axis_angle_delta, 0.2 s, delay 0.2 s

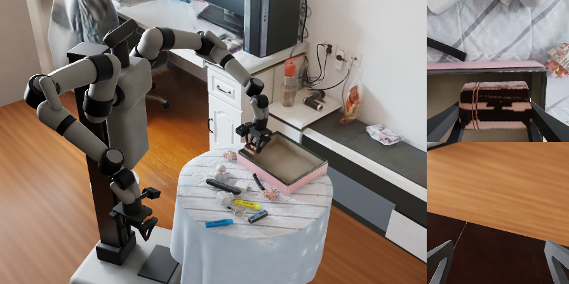R 247 -453 179, -1 0 -100, 98 -22 -1, 89. L 432 206 103, -13 -19 -97, -85 53 1, 57. Camera 846 -1387 1249, -29 77 -56, 94 35 0

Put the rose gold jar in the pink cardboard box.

right position: 0.0 0.0 0.0; rotation: -0.25 0.97 -0.02 0.1
left position: 0.5 0.5 -3.6; rotation: -0.32 -0.11 0.94 1.6; gripper: 4.6
